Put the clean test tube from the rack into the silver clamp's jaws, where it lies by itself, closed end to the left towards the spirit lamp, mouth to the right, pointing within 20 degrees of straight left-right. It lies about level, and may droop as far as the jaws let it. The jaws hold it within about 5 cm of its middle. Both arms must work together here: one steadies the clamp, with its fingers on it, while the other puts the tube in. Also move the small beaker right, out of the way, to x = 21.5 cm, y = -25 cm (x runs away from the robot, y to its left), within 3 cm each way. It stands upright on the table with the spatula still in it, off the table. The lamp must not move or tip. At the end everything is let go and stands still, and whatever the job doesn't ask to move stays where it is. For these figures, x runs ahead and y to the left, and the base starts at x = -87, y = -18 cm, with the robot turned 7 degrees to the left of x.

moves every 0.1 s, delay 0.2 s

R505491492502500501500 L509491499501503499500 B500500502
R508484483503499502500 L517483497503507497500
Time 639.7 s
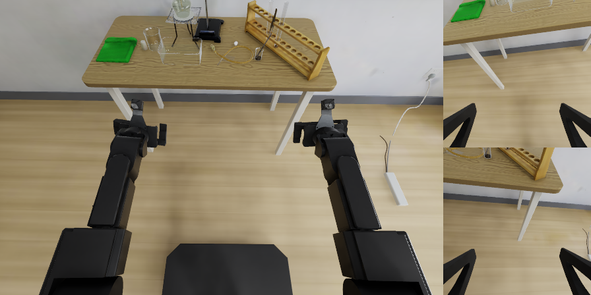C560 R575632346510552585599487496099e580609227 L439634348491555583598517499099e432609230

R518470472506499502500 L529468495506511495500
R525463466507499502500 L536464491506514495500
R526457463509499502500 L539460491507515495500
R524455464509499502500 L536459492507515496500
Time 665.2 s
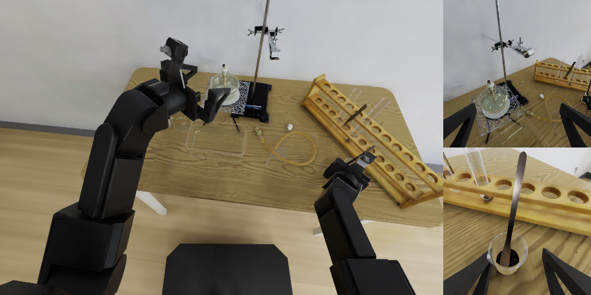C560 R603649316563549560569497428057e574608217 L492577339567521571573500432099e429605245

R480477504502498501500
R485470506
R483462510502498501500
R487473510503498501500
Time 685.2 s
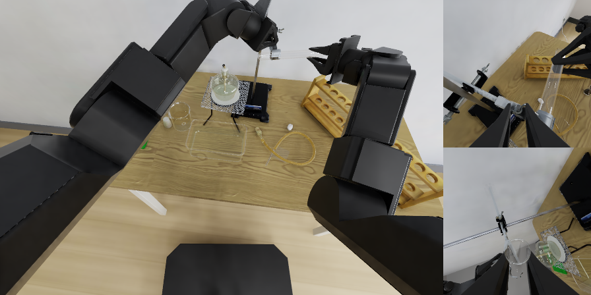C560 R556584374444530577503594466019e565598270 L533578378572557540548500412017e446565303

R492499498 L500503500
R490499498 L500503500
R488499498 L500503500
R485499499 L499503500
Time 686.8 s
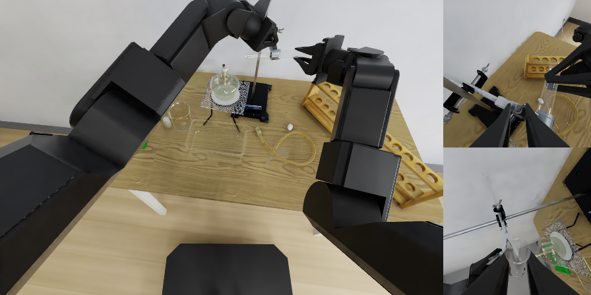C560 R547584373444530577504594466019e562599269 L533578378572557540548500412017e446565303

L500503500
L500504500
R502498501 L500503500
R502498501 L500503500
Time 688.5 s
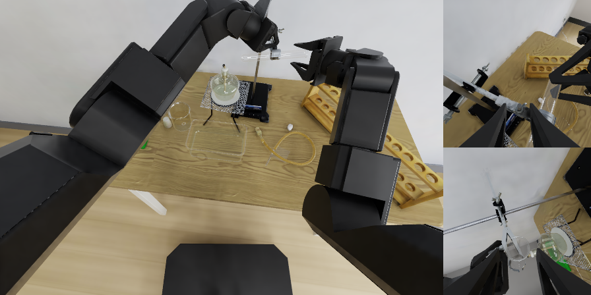C560 R547583369443530576503594466043e563600266 L533579378572557540548500412027e446565303

R522488479 L499486499500500500508
R520488480e518503487 L492477495
R518489479e518502488 L486472492503501498500
R521491479 L486470492504501496500
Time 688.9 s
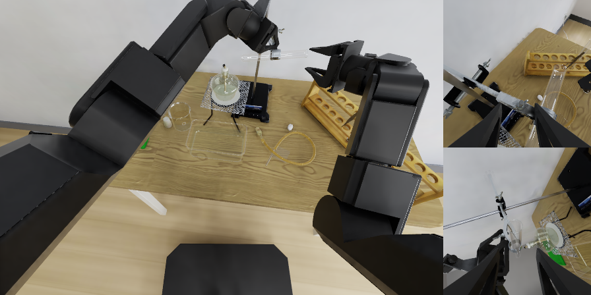C560 R553579361443529577502594466043e568601261 L531579377570561538549498413039e445565303

R513494488 L489472493504500496500
R505495496 L493472493504500496500
R502498499 L495474494504501496500
R502499499 L494476496504501497500
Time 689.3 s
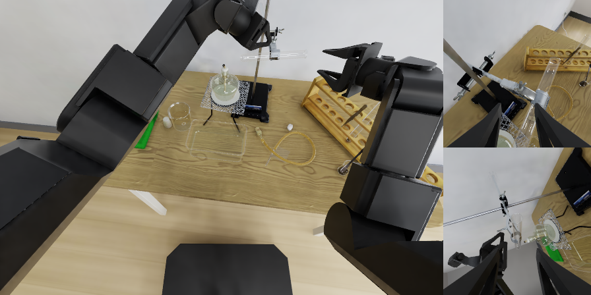C560 R558577356444530577504594466043e572602259 L525575374570561538548499412039e440566301

R502498499 L495478497503500497500
R502499499 L496479497503500496500
R502499499 L497479496503500496500
R502499499 L495480497503500497500
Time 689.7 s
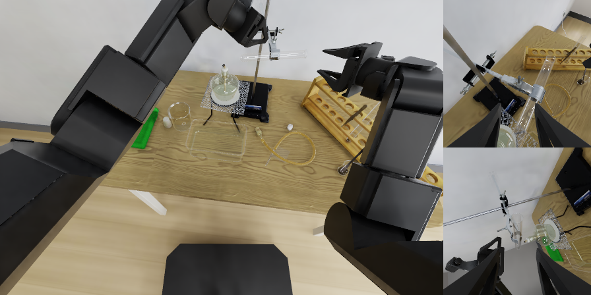C560 R558577356444530577504594466043e572602259 L522572373570561538548499412039e438567301

R502499499 L497480497504500497500
L499481499504500496500
L501483499503501496500
L500485500503500497500
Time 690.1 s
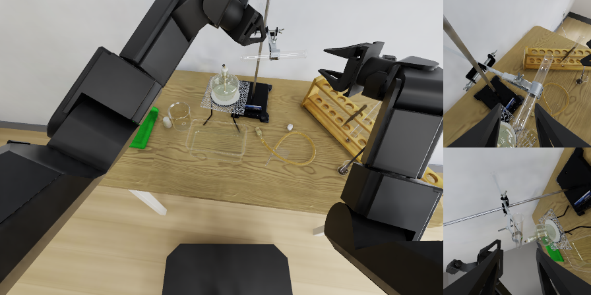C560 R558577356444530577504594467043e573602258 L521571372570560538548499412039e437567300

L500485501503500497500
L500485500503500497500
L500488501503500498500
L501492500
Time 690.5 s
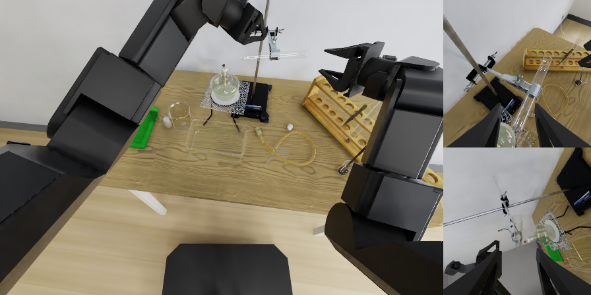C560 R558577356444530577504594467043e573602258 L521569372571559538548499412039e437567300

L500495500
L500496500
L500497501
hold
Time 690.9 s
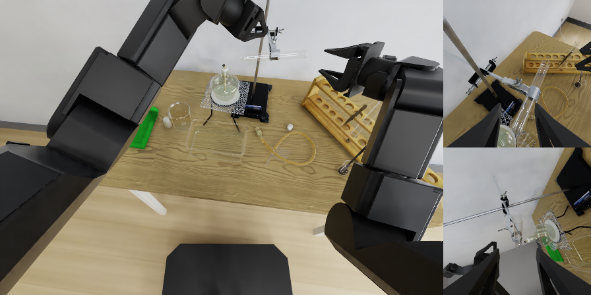C560 R558577356444530577504594467043e573602258 L521567372572557539548499412039e437567300

hold
hold
hold
hold
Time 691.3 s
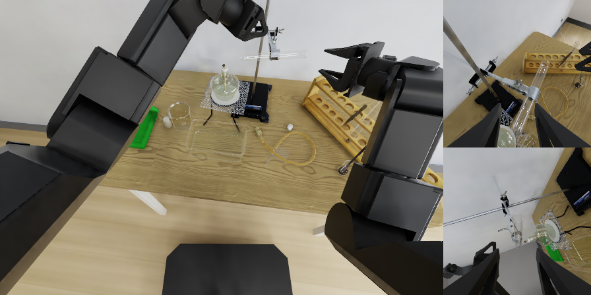C560 R558577356444530577504594467043e573602258 L521567372572557539548500412039e437567300

hold
hold
hold
hold
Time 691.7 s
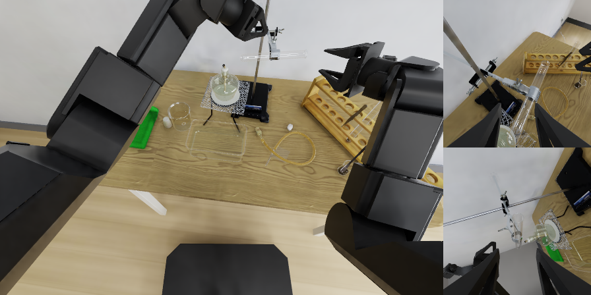C560 R558577356444530577504594467043e573602258 L521567372572557539548500412039e437567300

hold
hold
hold
hold
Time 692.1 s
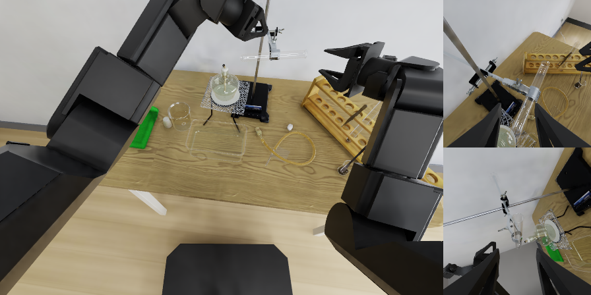C560 R558577356444530577504594467043e573602258 L521567372572557539548500412039e437567300

done
